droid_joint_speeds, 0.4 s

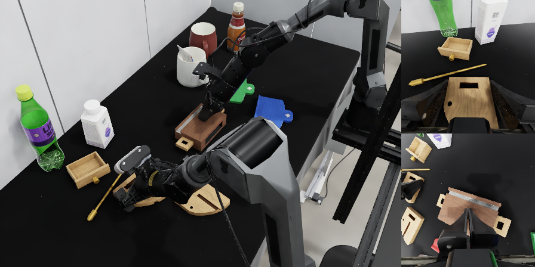R joints 31 105 -64 9 22 13, 365 -53 51, 40 36 -84, 26 -93 -27, 0. L joints -17 106 -42 -12 -20 9, 419 204 16, 75 -14 -65, -19 -98 0, 86. Camera -2 635 787, 33 -61 -72, -88 -48 0

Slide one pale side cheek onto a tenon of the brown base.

[0.00, 0.00, -0.01, 0.00, 0.00, 0.00, 1.00, -0.01, -0.25, -0.15, -0.26, 0.46, 0.09, 0.55]
